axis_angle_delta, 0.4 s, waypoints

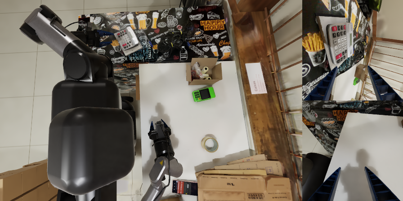R 226 19 115, -12 73 -67, 99 16 0, 52. L -33 559 135, 86 28 -43, 39 21 90, 65. Camera 190 3 1000, 1 16 -99, 100 -6 0

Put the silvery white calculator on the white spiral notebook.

right position: 0.0 0.0 0.0; rotation: -0.63 -0.15 -0.77 0.1; gripper: 5.2
left position: 0.0 -0.2 0.8; rotation: 0.33 0.75 0.57 0.1; gripper: 6.6
